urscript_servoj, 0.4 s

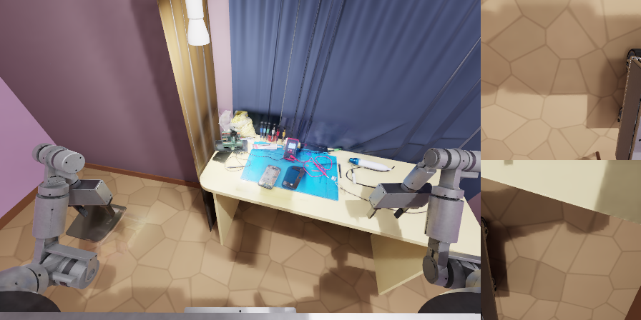R joints 120 -59 -71 -103 11 140 -8, 470 -538 106, 1 -1 -100, 1 -100 1, 96. L joints 56 73 -87 -105 -15 142 -21, 471 532 112, -3 -1 -100, -1 -100 1, 96. Torso joints 68. Base. Camera 61 -2 803, 71 0 -71, 0 -100 0
servoj([2.0881, -1.0354, -1.2312, -1.8034, 0.1881, 2.4373, -0.1323]) # right
rq_move(0) # right
servoj([0.9758, 1.2771, -1.5186, -1.8397, -0.2656, 2.4780, -0.3729]) # left
rq_move(0) # left
set_torso([0.068])
set_base([0.000, 0.000, 0.0000])

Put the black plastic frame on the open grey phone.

set_base([0.014, 0.008, 0.0280])
